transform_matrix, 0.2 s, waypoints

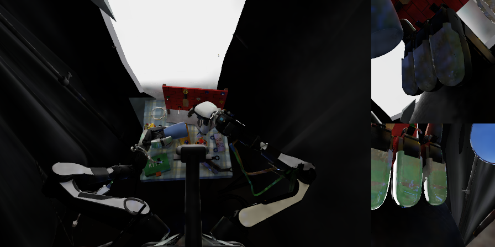R 422 -25 211, -26 77 -59, -92 -38 -9, 95, tips 44 139 70, 55 19 87, 27 85 -5, 45 78 -12, 57 81 -32. L 371 105 211, 46 -77 44, 87 29 -40, 59, tips 35 -115 75, 39 -33 83, 18 -76 6, 34 -76 -8, 48 -75 -21. Camera -30 3 1076, 47 2 -88, 1 -100 -1
right matrix: 0.290 -0.920 -0.265 0.422 -0.516 -0.383 0.766 -0.025 -0.806 -0.086 -0.586 0.211; gripper: 0.095; thumb: 0.044 0.139 0.070; index: 0.055 0.019 0.087; middle: 0.027 0.085 -0.005; ring: 0.045 0.078 -0.012; little: 0.057 0.081 -0.032
left matrix: -0.184 0.870 0.458 0.371 -0.568 0.287 -0.771 0.105 -0.802 -0.402 0.441 0.211; gripper: 0.059; thumb: 0.035 -0.115 0.075; index: 0.039 -0.033 0.083; middle: 0.018 -0.076 0.006; ring: 0.034 -0.076 -0.008; little: 0.048 -0.075 -0.021

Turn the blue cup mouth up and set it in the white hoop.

right matrix: 0.274 -0.925 -0.265 0.421 -0.524 -0.374 0.765 -0.007 -0.807 -0.071 -0.587 0.226
left matrix: -0.174 0.863 0.475 0.375 -0.617 0.280 -0.735 0.111 -0.767 -0.421 0.484 0.212; gripper: 0.015
